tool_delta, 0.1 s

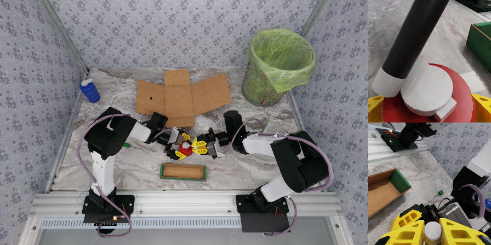R 38 732 310, -96 17 -22, -27 -71 65, 13. L 3 839 349, 90 32 -29, -30 0 -95, 70. Camera 853, -1 87 50, 100 1 0

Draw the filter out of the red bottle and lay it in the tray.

R518517495501501501487 L470501502502493497489
